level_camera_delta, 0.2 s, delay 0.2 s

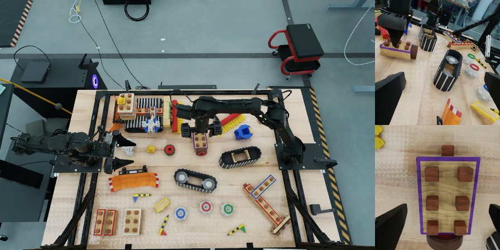R 65 953 398, 0 100 -10, 100 0 8, 80. L -216 843 283, 98 22 -3, 4 -32 -94, 80. Camera 1016, 0 90 43, 100 0 0

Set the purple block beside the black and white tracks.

R500533497500500500500
